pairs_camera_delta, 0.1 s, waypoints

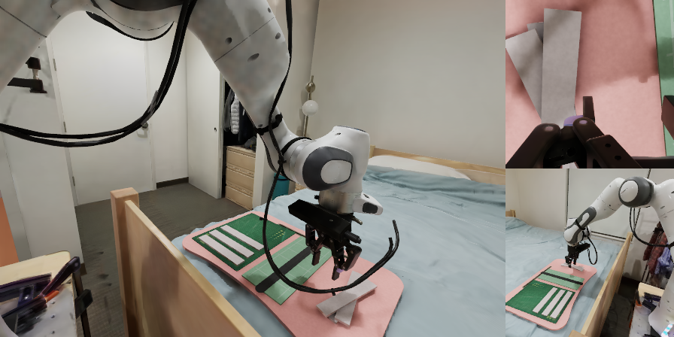R 181 249 556, -8 97 25, -59 -25 77, 55. Camera 458, 7 -96 -26

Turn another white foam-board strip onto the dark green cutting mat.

position x=+31 y=+29 z=-36 rotation rx=+0.0 ry=+4.9 rz=+0.3 grip=+1
